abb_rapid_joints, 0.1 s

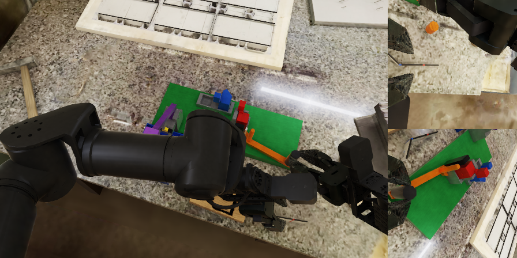R joints -17 -47 23 -122 -43 57 11, 482 -133 93, 52 53 -67, 72 -70 0, 22. L joints -64 26 -78 -113 63 64 -1, 342 -124 75, 7 -57 -82, -99 -11 0, 34. Camera 168 42 796, 41 12 -90, 27 -96 0
T_ROB_R: MoveAbsJ [-16.9,-46.7,23.0,-121.6,-43.0,56.8,10.8], vmax, fine, tool0;
T_ROB_R: g_MoveTo 22.2;
T_ROB_L: MoveAbsJ [-63.8,25.6,-77.8,-113.5,62.5,63.9,-0.9], vmax, fine, tool0;
T_ROB_L: g_MoveTo 33.6;

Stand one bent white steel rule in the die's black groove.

T_ROB_R: MoveAbsJ [-17.0,-46.5,23.2,-121.3,-43.0,56.9,11.0], vmax, fine, tool0;
T_ROB_R: g_MoveTo 0.0;
T_ROB_L: MoveAbsJ [-63.2,25.0,-79.1,-112.3,61.0,62.6,-1.2], vmax, fine, tool0;
T_ROB_L: g_MoveTo 28.1;
